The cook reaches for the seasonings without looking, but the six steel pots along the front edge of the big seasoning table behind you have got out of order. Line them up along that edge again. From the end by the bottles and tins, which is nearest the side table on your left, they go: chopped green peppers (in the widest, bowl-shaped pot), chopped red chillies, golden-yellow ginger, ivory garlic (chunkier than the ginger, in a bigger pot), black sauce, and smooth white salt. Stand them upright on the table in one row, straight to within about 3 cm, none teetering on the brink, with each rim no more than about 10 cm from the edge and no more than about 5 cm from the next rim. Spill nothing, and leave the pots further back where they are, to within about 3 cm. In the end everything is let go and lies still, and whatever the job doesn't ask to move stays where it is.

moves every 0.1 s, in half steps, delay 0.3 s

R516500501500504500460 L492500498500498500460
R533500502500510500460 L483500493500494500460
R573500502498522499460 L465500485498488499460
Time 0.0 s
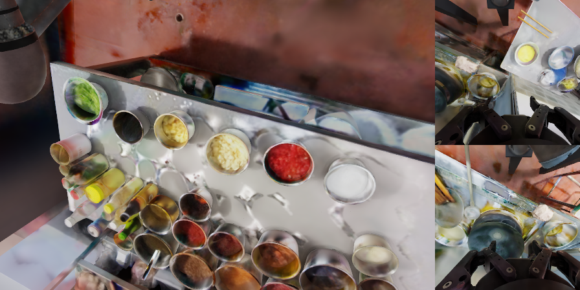C621 R499623421487590542403497475088 L344618384489588546403501475088

R606500502498532499490 L451500476498484499490
R653500493496546499465 L430500463496476499467
R687500485494556498479 L414500454496470499483
R713500470494564498492 L396500438496464501493
R728500456494568498493 L381500425496458501493
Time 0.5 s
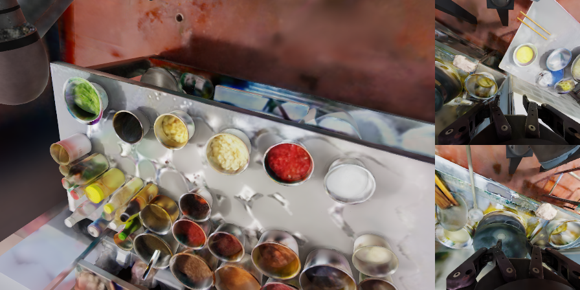C621 R506623422490590542402497482055 L340619382487588545404501471053

R731500438494570498500 L374500412494454500500
R732502422494572498500 L369500402494452498500
R727502405494572498500 L372500393494452498500
R721502391494572500500 L376500386494450498500
R713502374494572500500 L383502379495450496500
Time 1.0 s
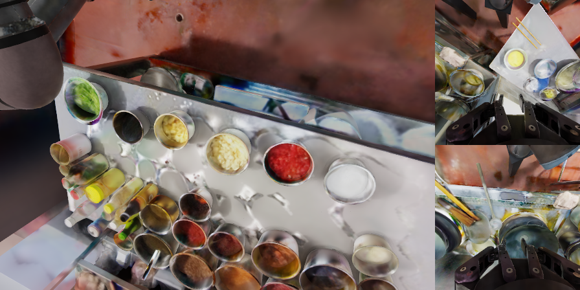C621 R537623417504591541401498515040 L325619373479589540411500453041

R704502363494572500500 L387502372495450496500
R695502347494572500500 L393502368495450496500
R685502336494570500500 L398502363495450496500
R675502324495570503500 L406504357495450496500
R665504315495570503500 L414504354495450496500
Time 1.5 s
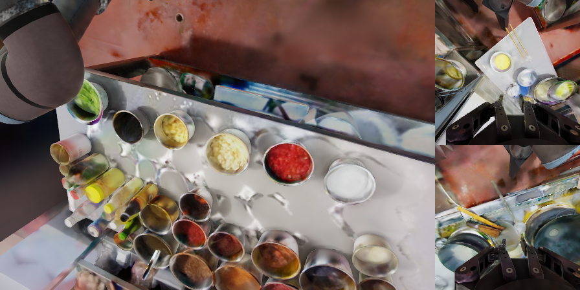C621 R570623401519592533414500550040 L306619356471591531427499432041

R651504304495568503500 L421504350495452496500
R639504296495568503500 L426504347495452496500
R626506286495568503500 L434506343495452496500
R615506280495566503500 L441506341495452494500
R600506274497566503500 L448506337497452495500
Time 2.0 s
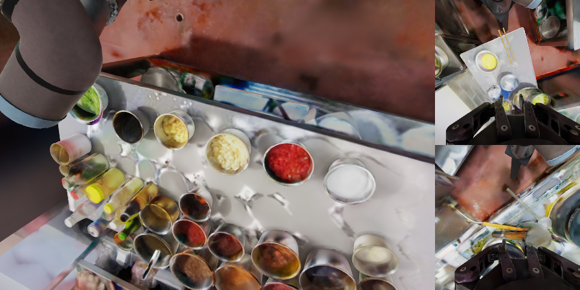C621 R596624375528594522437501578040 L292620334466592520447499416041

R587506268497564503500 L455508335497452495500
R572506263497564503500 L464508334497452495500
R561508259496562505500 L470508334497452495500
R545508256496562505500 L479508332497452495500
R533508255498560506500 L486510332497452495500
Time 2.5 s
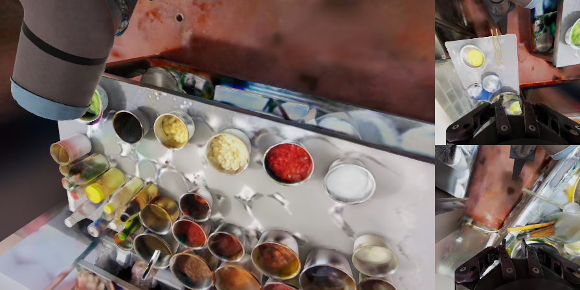C621 R614625342532594509468502595040 L283621310465593509469498405041

R516508254499560504500 L494510331497452495500
R506508253499560504500 L501510330498454493500
R492510252499558504500 L507512330500454494500
R479510252499558504500 L513512330500454494500
R464510254499556504500 L521512333500454494500
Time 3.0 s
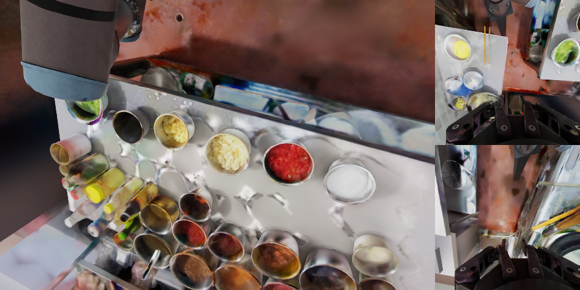C621 R621626306530595498499503600040 L280622285466594499494497400041

R453510257499554504500 L527512333499454496500
R439510261499554504500 L535512335499456496500
R429512264501552504500 L541514337499456496500
R415512268501552504500 L548514339499456496500
R406512271501552504500 L555514339502456494500
